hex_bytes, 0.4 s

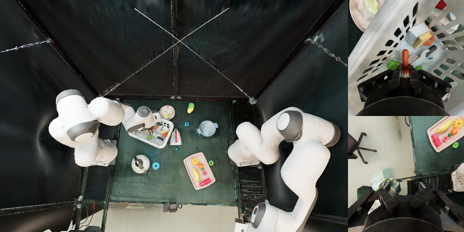R 344 1156 -190, 0 100 0, 20 0 98, 85. L -186 1327 400, -1 100 0, 31 1 -95, 18. Camera 1377, -1 94 35, 100 1 0

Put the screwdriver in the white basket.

8008008008008008000027FA803807800800800FFD
